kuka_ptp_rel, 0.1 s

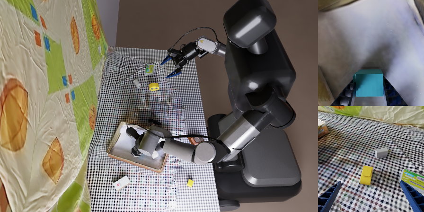R joints 19 -9 -27 -123 124 -59 44, 340 -324 140, 78 20 -59, 27 -96 3, 101. L joints -51 33 -47 -59 -116 -54 -70, 499 145 35, 28 -28 -92, -70 -71 0, 38. Camera 413 694 1259, -2 -56 -83, -100 3 0

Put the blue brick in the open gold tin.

L: PTP_REL {A1 0.10, A2 0.16, A3 -0.01, A4 -0.42, A5 -0.11, A6 -0.03, A7 -0.36}
L: GRIP(61.6)
